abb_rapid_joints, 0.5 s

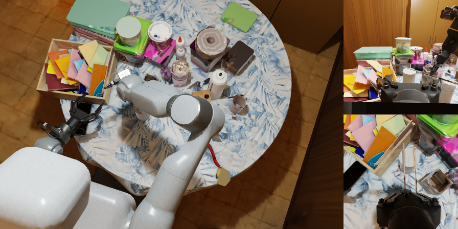R joints 48 79 -104 93 136 -29 19, 497 65 144, 22 25 -95, 74 -68 -1, 4. L joints 98 -73 -33 -129 -12 18 3, 415 195 198, 94 -19 -27, -19 -98 2, 89. Camera 89 -260 1391, 29 9 -95, 30 -96 0
T_ROB_R: MoveAbsJ [47.7,79.1,-104.1,93.0,135.6,-28.6,18.5], vmax, fine, tool0;
T_ROB_R: g_MoveTo 3.6;
T_ROB_L: MoveAbsJ [97.6,-73.4,-33.0,-129.4,-12.0,18.0,2.5], vmax, fine, tool0;
T_ROB_L: g_MoveTo 89.4;

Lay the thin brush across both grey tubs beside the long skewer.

T_ROB_R: MoveAbsJ [45.2,79.9,-104.8,92.0,134.3,-26.9,18.5], vmax, fine, tool0;
T_ROB_R: g_MoveTo 0.0;
